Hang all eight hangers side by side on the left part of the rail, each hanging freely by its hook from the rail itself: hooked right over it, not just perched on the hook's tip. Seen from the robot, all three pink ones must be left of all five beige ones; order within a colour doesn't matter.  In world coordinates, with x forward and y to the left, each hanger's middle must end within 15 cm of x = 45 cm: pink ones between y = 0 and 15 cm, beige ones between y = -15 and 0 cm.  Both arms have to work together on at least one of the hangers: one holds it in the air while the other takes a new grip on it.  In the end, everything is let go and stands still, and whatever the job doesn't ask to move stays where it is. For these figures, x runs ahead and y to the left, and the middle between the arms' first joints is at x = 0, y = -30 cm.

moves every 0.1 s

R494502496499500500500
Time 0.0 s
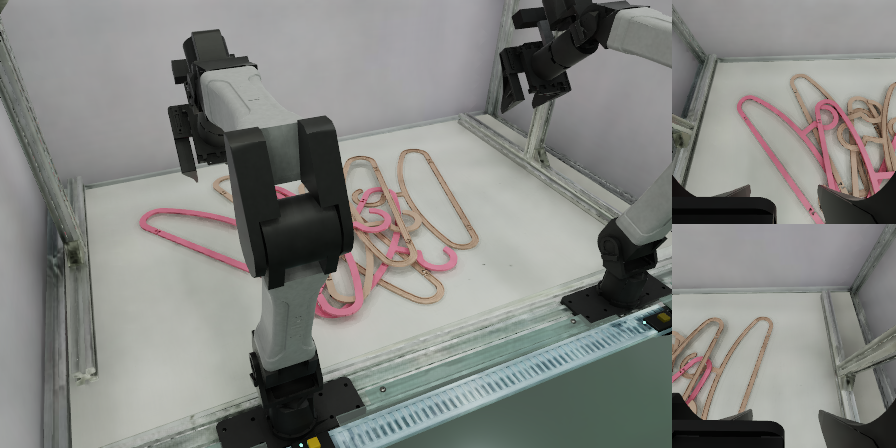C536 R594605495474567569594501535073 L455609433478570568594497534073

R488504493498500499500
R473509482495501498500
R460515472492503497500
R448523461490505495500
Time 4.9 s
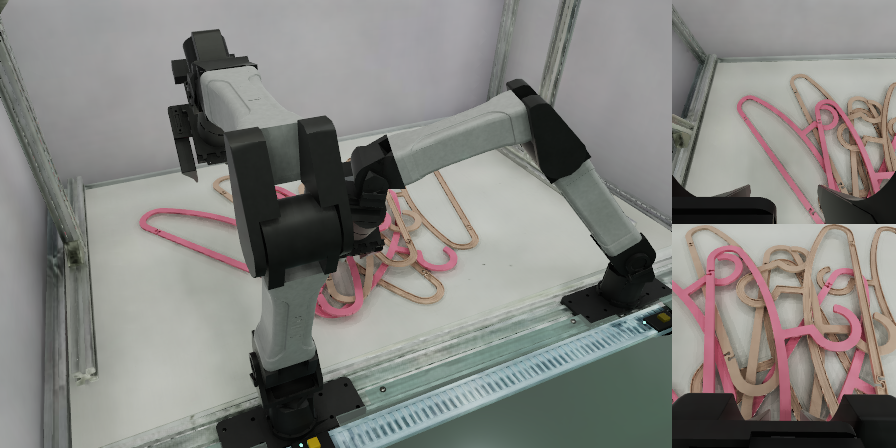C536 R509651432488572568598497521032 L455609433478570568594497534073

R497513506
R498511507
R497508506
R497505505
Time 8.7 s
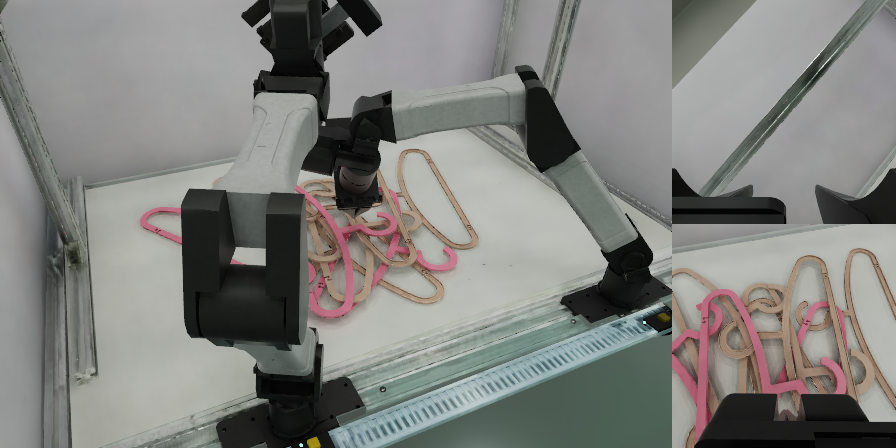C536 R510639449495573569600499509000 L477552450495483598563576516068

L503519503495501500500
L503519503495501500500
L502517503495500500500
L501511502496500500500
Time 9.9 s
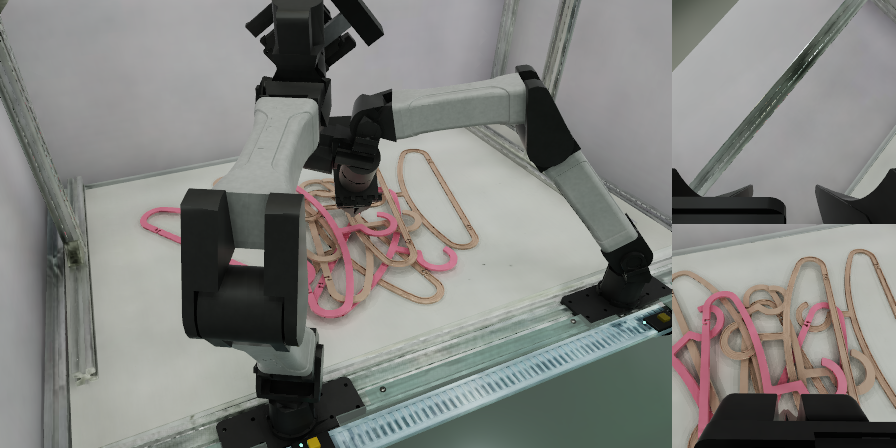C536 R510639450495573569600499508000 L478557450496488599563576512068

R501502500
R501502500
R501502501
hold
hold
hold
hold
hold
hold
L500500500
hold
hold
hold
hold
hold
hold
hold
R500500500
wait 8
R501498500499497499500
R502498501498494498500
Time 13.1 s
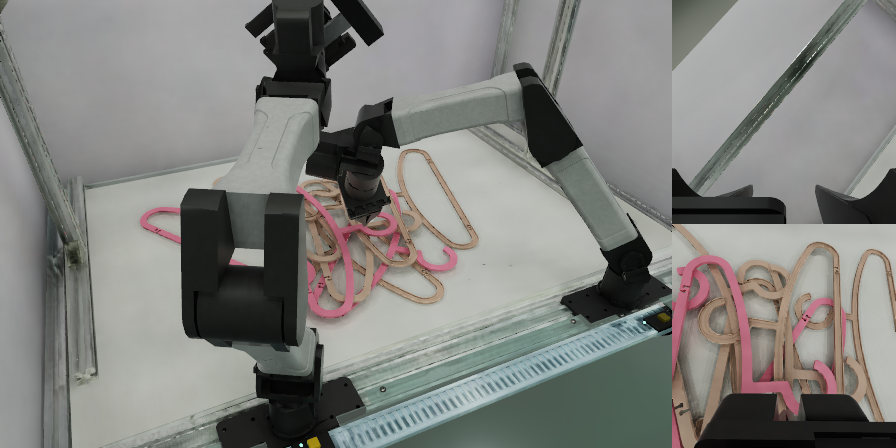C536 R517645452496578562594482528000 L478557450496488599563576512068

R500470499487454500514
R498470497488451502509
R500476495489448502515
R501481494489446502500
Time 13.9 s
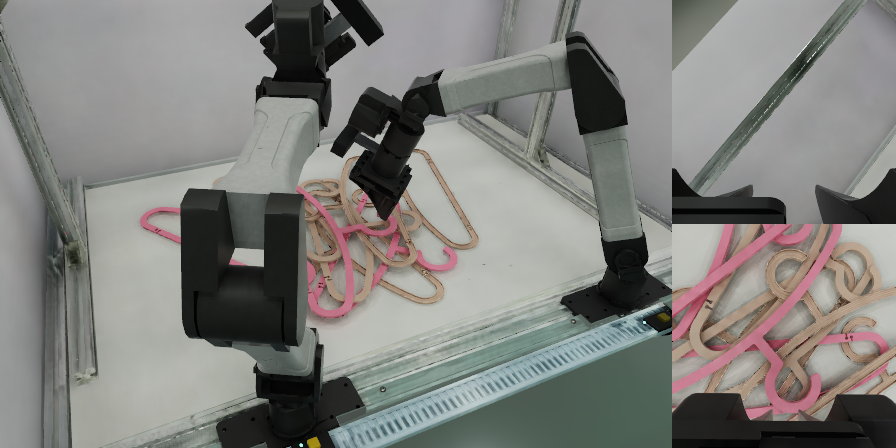C536 R529642457468592522535490593031 L478557450496488599563576512068

R506482492495448512505
R504483492496452513500
R499483492497462513500
R496483492498470513500
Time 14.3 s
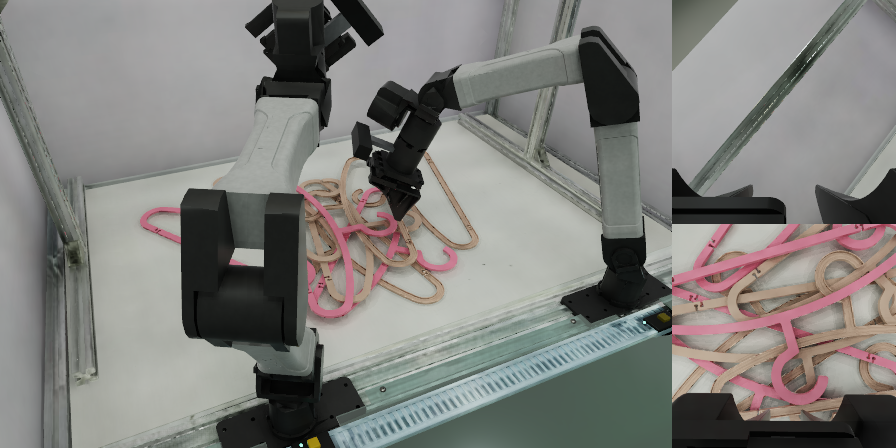C536 R533642458461592502500497600033 L478557450496488599563576512068

R494482491499480511500
R494482492500487510500
R494481493501491509500
R495481494501494509500
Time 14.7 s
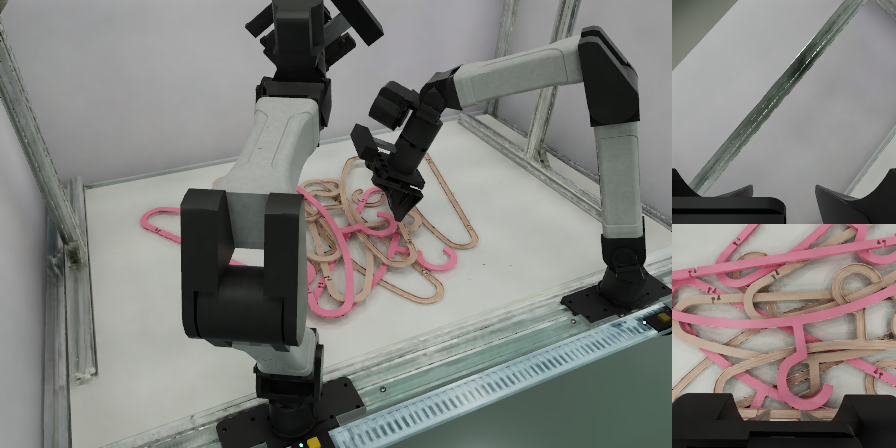C536 R532642458459591495486499599033 L478557450496488599563576512068

R496481494500495508500
R496481494500496508500
R495483496501497507500
R496489498501498505500
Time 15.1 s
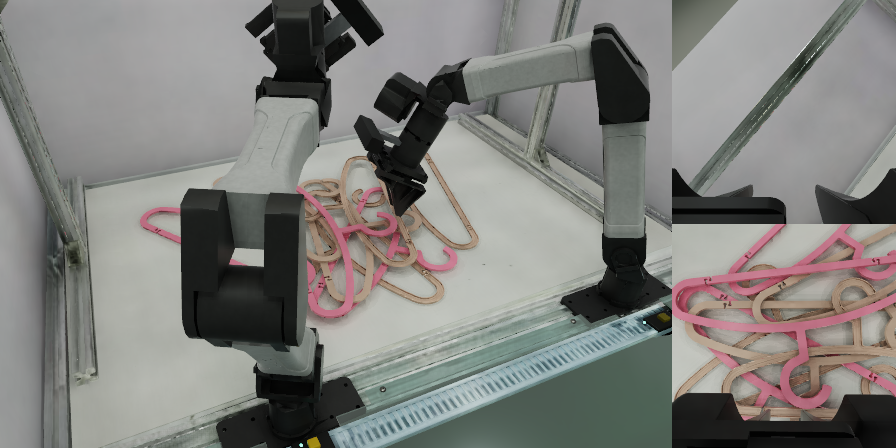C536 R531638457453588494483497599033 L478557450496488599563576512068

R497497499
R499503499
R500504499
R500503499
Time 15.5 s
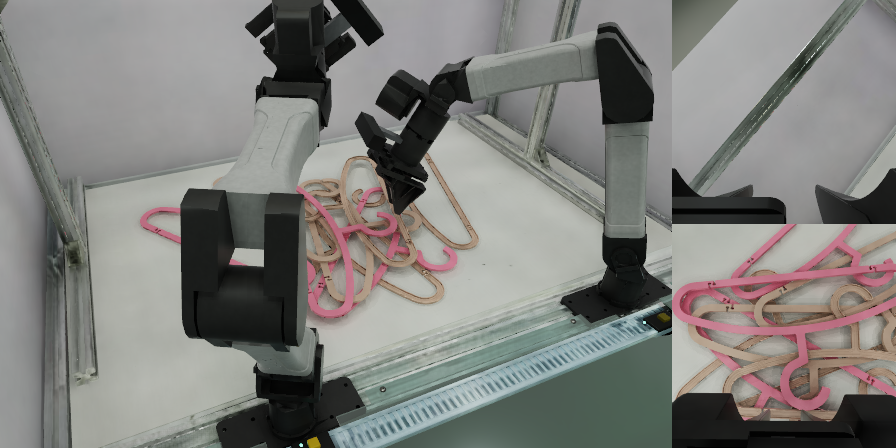C536 R531637457452588494482497598033 L478557450496488599563576512068

R499502500
R500502501
R500502501
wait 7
R499504500
R497506500
R494514500
R491522499499501500500
R488531498
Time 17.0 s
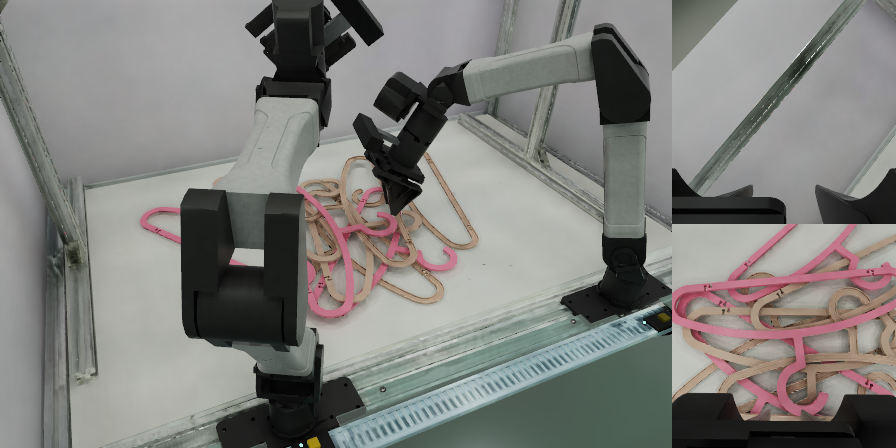C536 R529640458451587495482496598033 L478557450496488599563576512068

R487537495
R487535494
R488531495499500500500
R490524497
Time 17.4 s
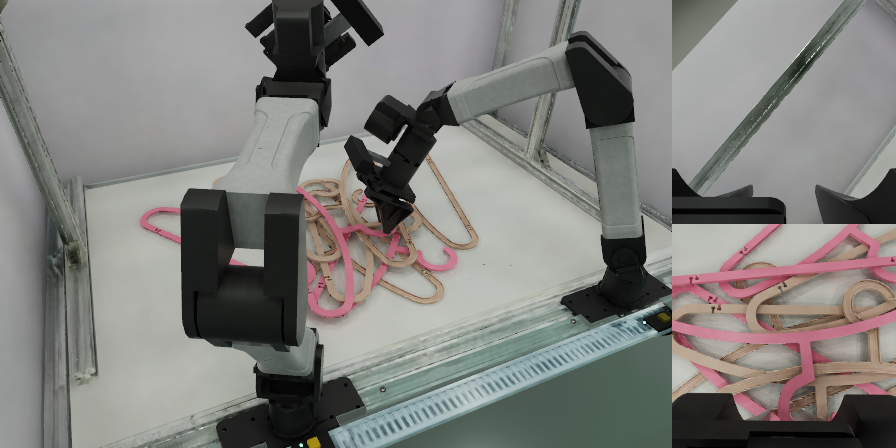C536 R526649456452587493481497598033 L478557450496488599563576512068

R492520498
R494516498
R497514497
R499511496
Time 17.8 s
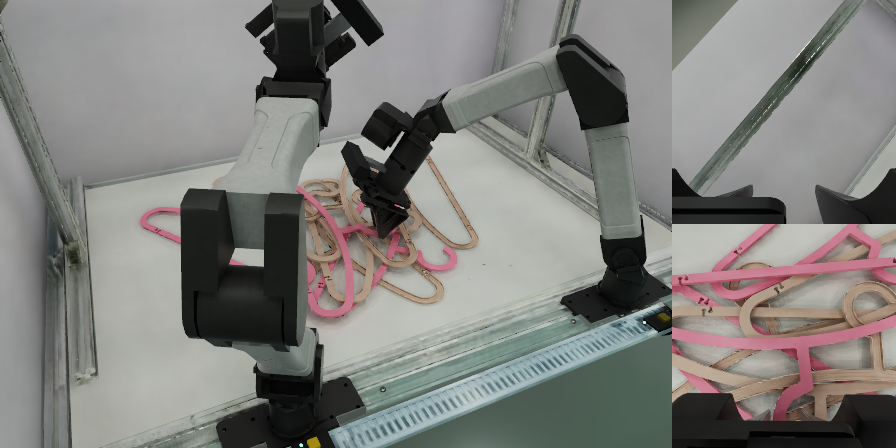C536 R524652457450587494481496598033 L478557450496488599563576512068

R500510495
R501509495498501498500
R502509495498501497500
R502509495498501497500
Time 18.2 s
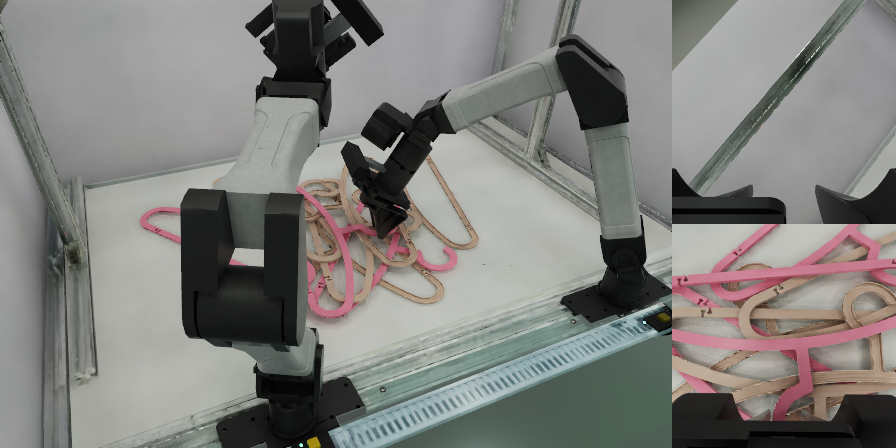C536 R524652457450586494481496598033 L478557450496488599563576512068

R502509495498501497500
R502507496
R502504497
R501501499
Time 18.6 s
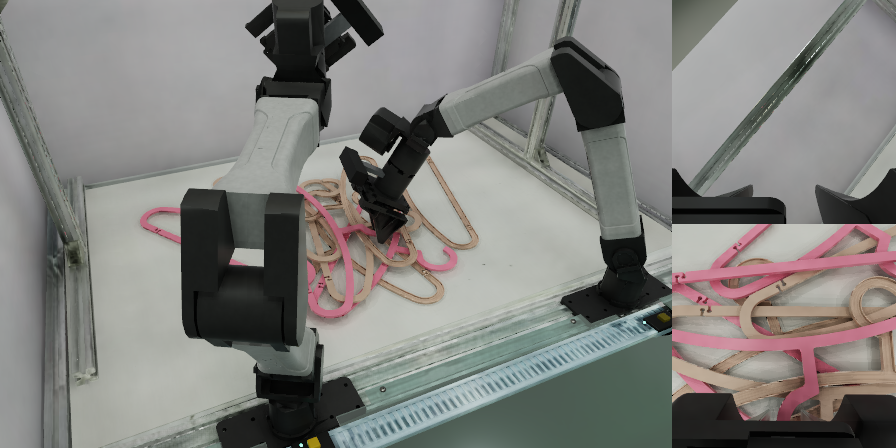C536 R524654456451587493482498598033 L478557450496488599563576512068

hold
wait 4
L501505497499499502500
L503510494498499504500
R501500500500500500471 L507525485495498509500
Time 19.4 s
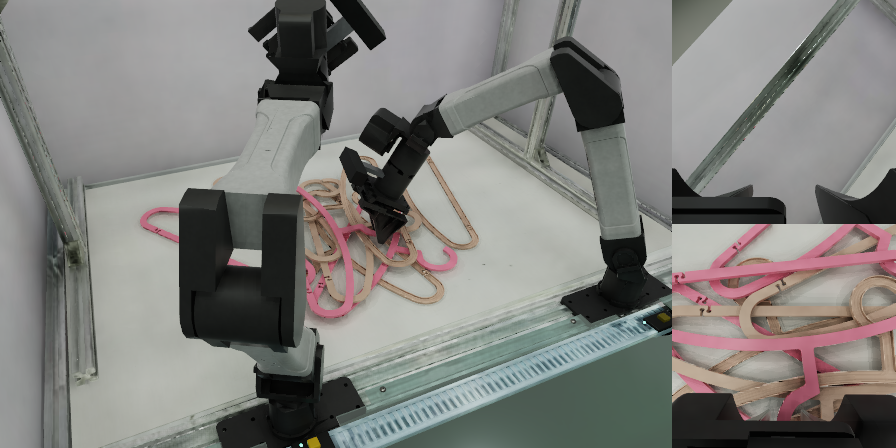C536 R524654456452587493482498598026 L479560450496490599563577510068

R501500500500500500471 L509534476492496515500
R501500500500500500480 L511545465490495522500
R501500500500500500486 L511552459489493527500
R501500500500500500486 L508559457487492531494
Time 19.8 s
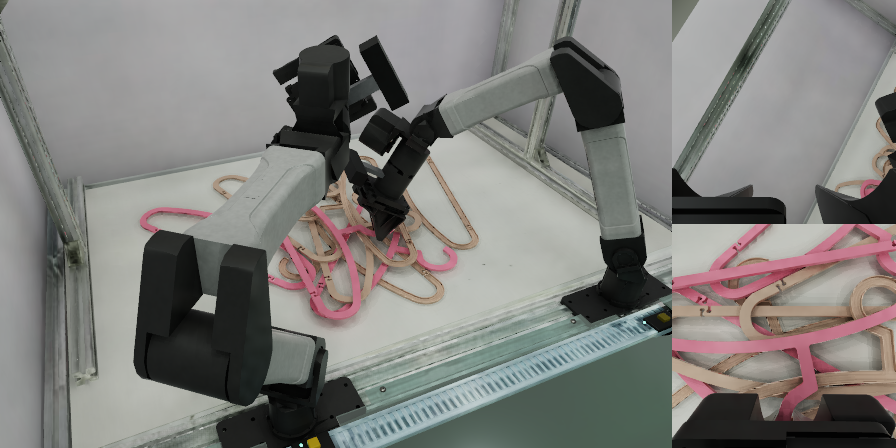C536 R524654456452587493482498598014 L486576439499500600547588500067

R501500500500500500486 L505562457486491534494
R501495500 L500562458487491535493
R501490500 L498562458488492536500
R501476500 L495555462490492533500
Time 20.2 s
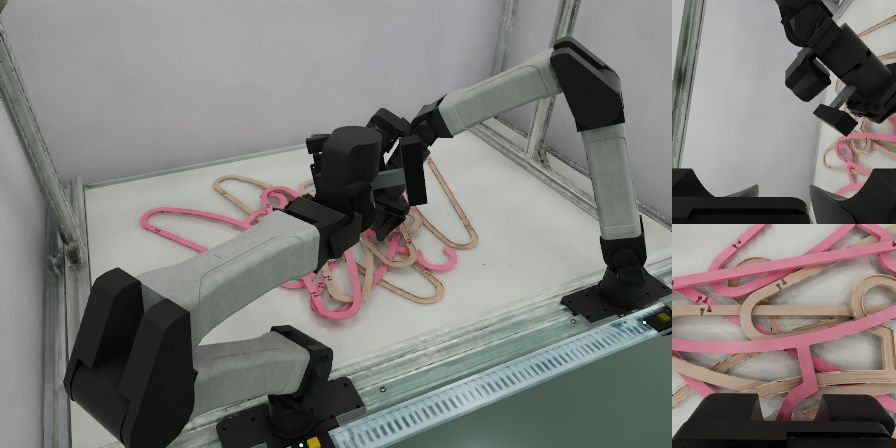C536 R524654456452587493482499598014 L491597426497513599516598487056

R500462500 L493547467492493530500
R499447506500501501490 L490531476495492523500
R496435513500503503490 L489519483497493518500
R498431526498508505490 L489507490499494511500
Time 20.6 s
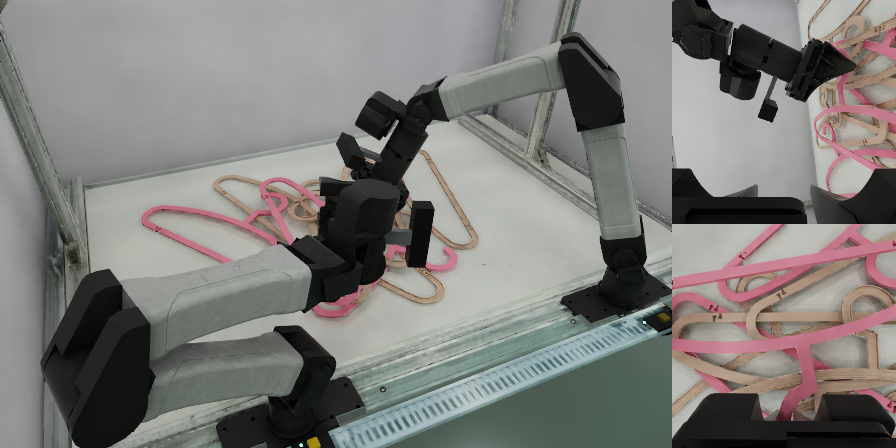C536 R523644457454588492483500599014 L491608418492519598494598481057

R502432536495513506490 L491501494500495506500
R509440541491516506490 L493498497501496504500
R512449539487517507490 L495499498501498503500
R510463522486512505490 L497499499
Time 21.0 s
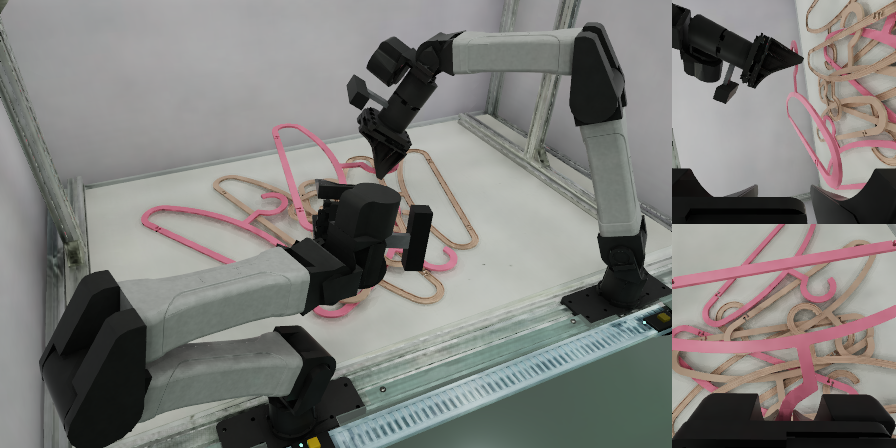C536 R524628470446584497498502600014 L490608417488518598493598481057

R507475507486507504490 L498499499
R503486496489502502490 L498498500
R500491492491500502490 L499498500
R499491495494500502490
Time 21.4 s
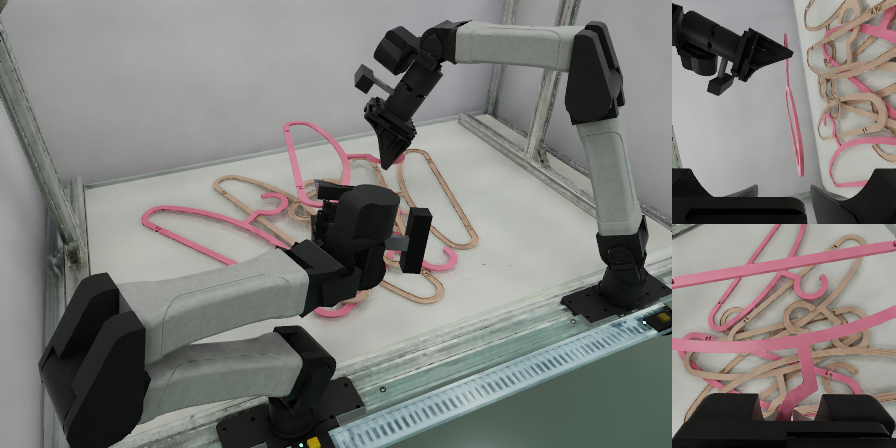C536 R527624472446584492504512599014 L489608417488518598490598481057

R497490498497500503490
R496489499498500504490
R495488500499500504490 L500498500
R496489501499500504490
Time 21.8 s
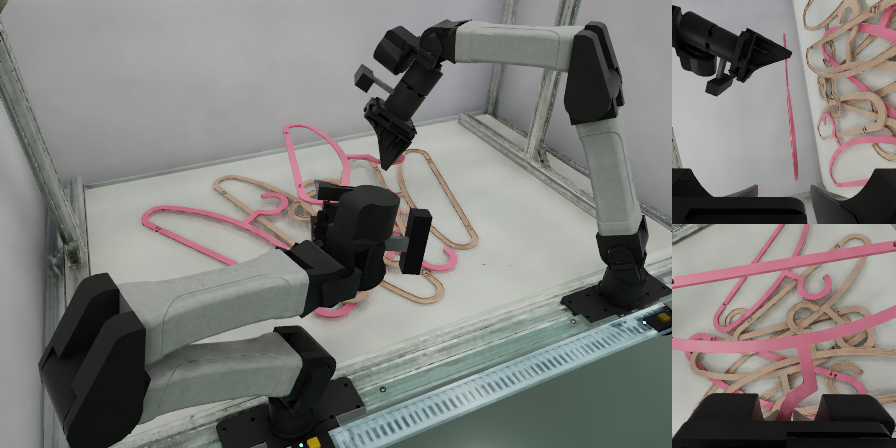C536 R526623471445583491504514599014 L489608417487518598489598481057

R497492502
R500497501
R501500502
R501500502
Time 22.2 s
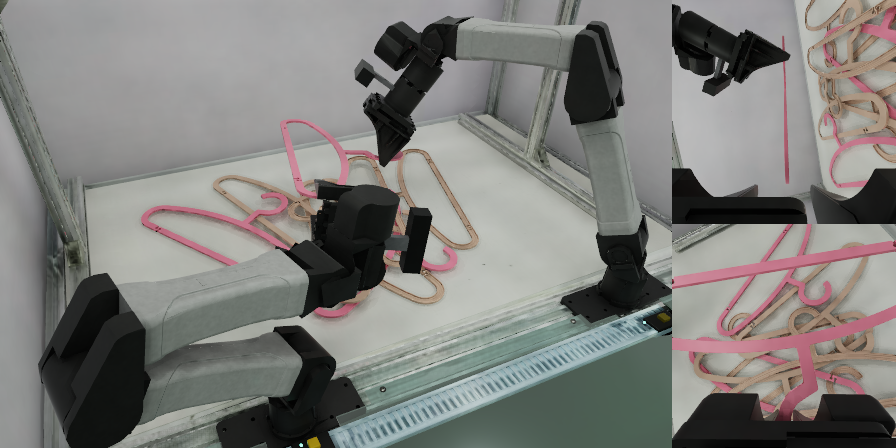C536 R525622471443581490503515599014 L489608417488517598490598481057

hold
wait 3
L501500500
L502500501500498499500
L505502501500497499500
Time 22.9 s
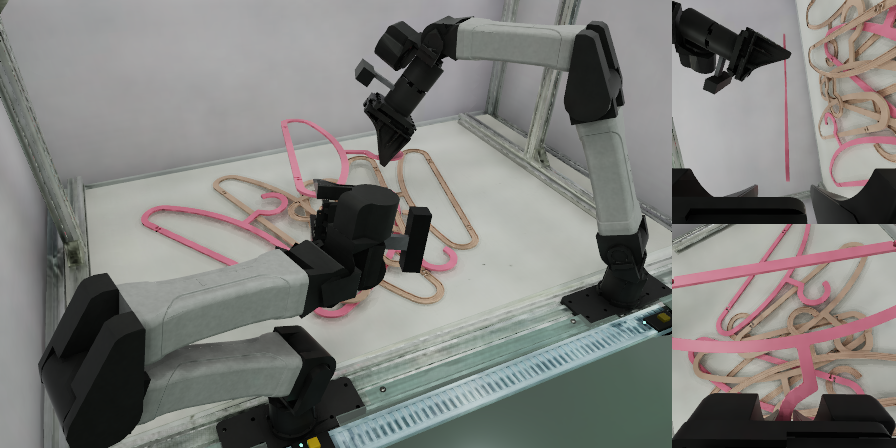C536 R525622471443581490504515599014 L489608417486517598491598482057

L507502501501495499500
L509503504501494498500
L508502506502493497500
L505500510502494496500
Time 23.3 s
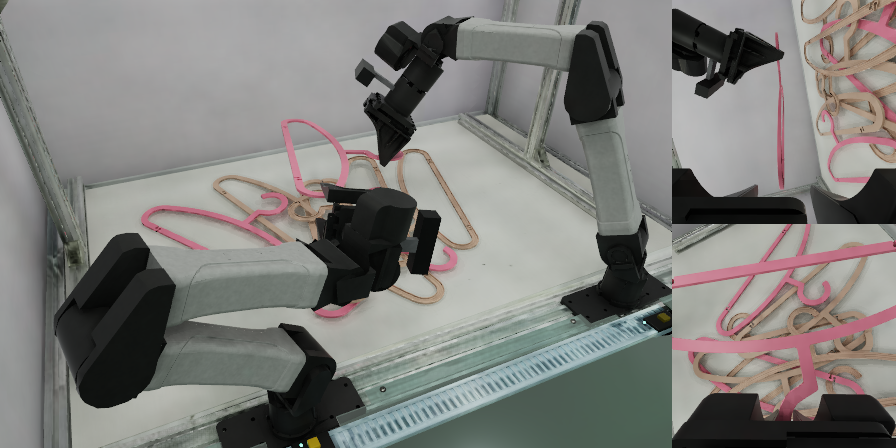C536 R525622471443581490504515599014 L492610418481518597488597480057

L503497514503496495500
L500495517503497494500
L499494519503499494500
L503493516503502495473
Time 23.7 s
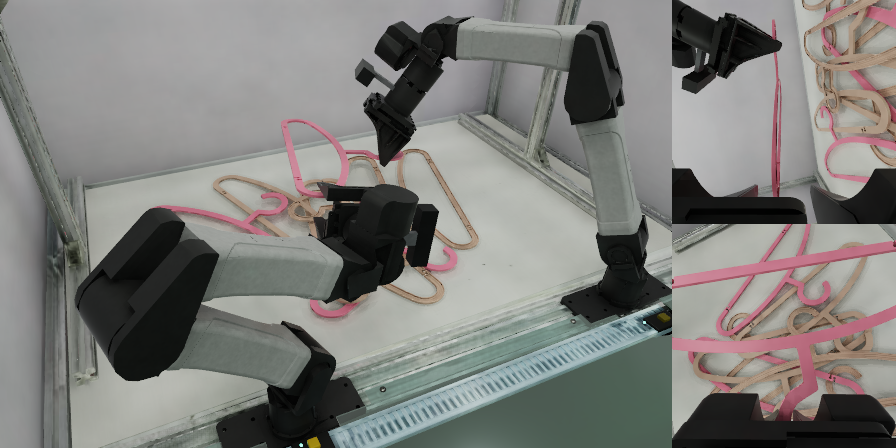C536 R525622471443581490504515599014 L490612421475518595491598480051

L506493513502504496473
L508493509502504498460
L507494507501504499476
L507495506500503500487
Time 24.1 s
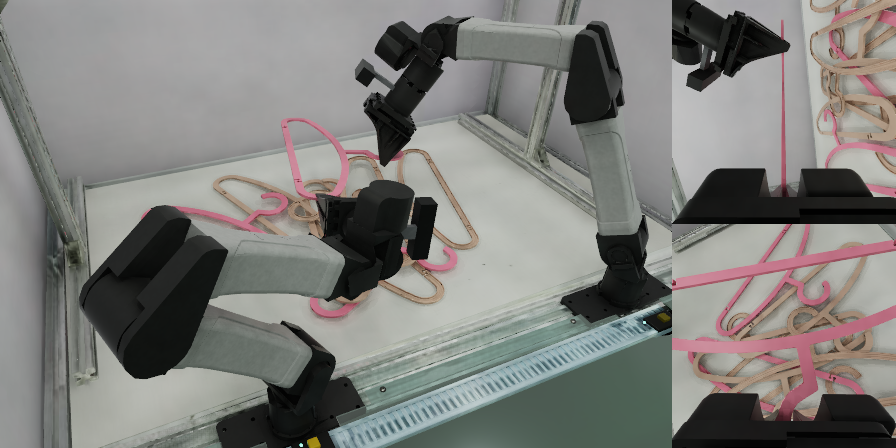C536 R526622471443582490504515599014 L490611423476516596494598482003

L506497506499503501500
L506497506499503501500
L506497505499503500500
L506497504499503500497
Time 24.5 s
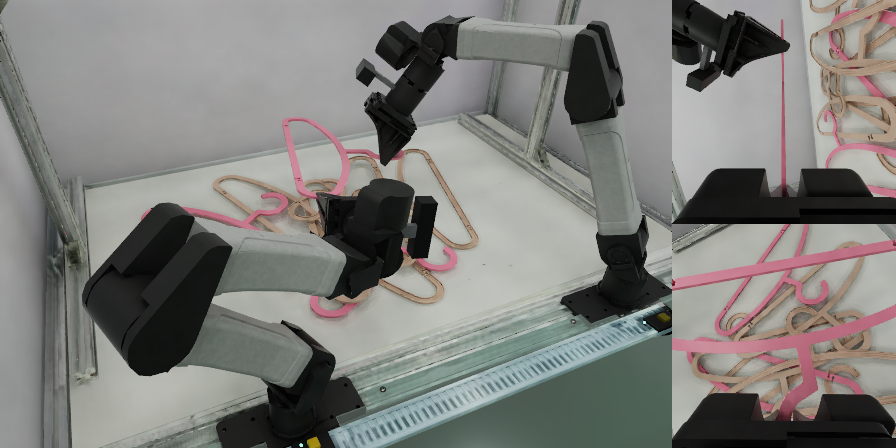C536 R526622472443582491504515599014 L491611424476516596494598482003

R499500498 L505497503
L505499502
L505500501
L504500501
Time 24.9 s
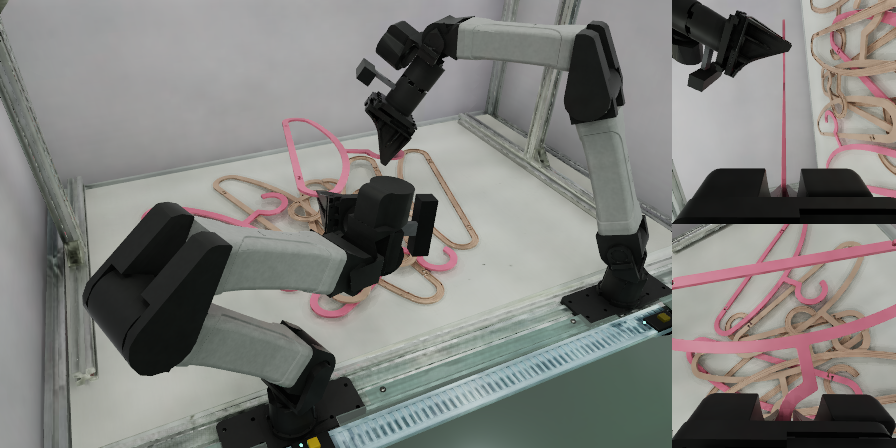C536 R526622472443582491505515599014 L491610424476516596494598482003

L503500501
R499500499500499500529 L503500501
R500500498500499500529 L503501501
R499500498500499500526 L503501501
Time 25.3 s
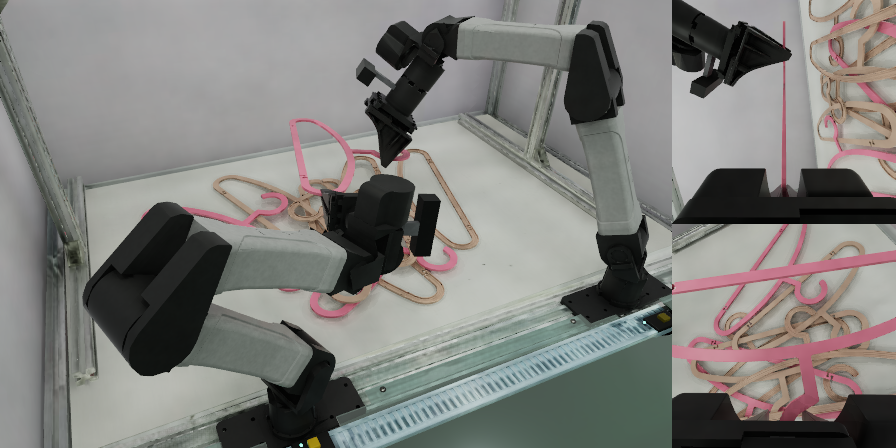C536 R526622472443582491505514599036 L492610425480517596494598481003

R499500498500499500505 L497501498
L495500497501497501497
L495500497501497501497
R499500498 L495500498501497501497
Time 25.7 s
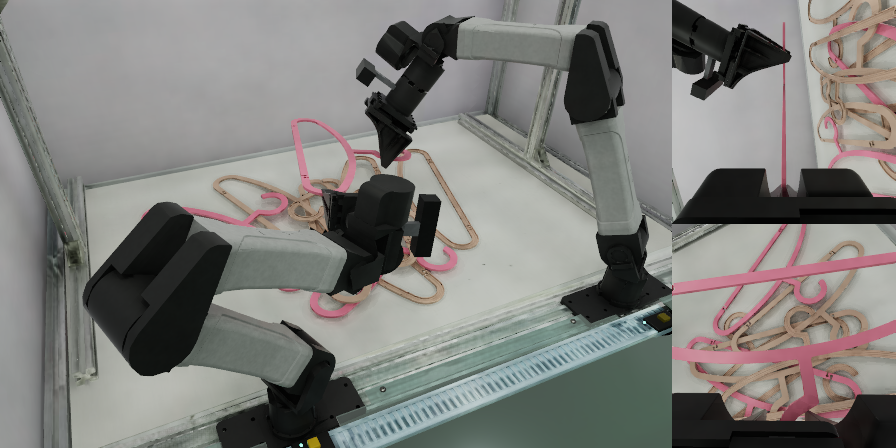C536 R526622472443582491505514599042 L493610425481517597493598481003

R499499498 L495501498
R499500498 L496501498
R500498499 L496501498
R501497500 L497501498
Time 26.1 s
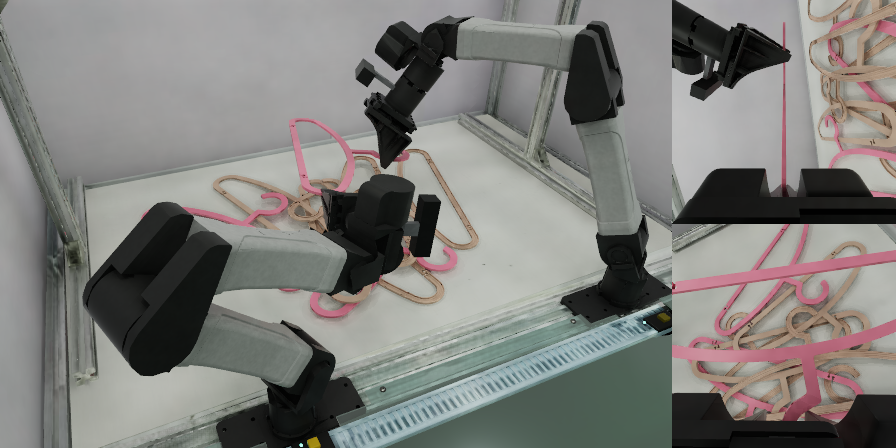C536 R526622472443582491504514599042 L492610425480517596492598481003

R503487502 L498501498
R505478504 L498502499
R514462506502501500500 L495501500501499497497
R523456507504502499500 L492501502501500495497
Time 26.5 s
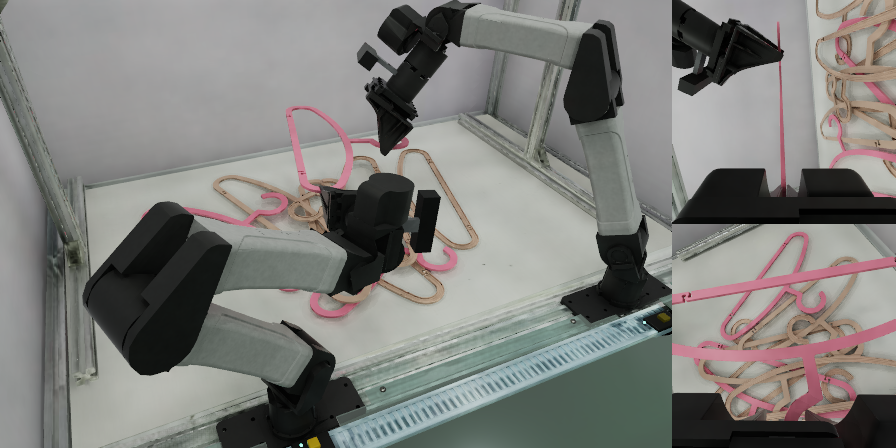C536 R525615472441580492503513599042 L492608425478515597495599484003

R539451502507505497500 L482499504504501488497
R552447499511508496500 L471495507507502480497
R558442490516511497500 L462487507514504470497
R556433483520513500500 L462483507519508463497
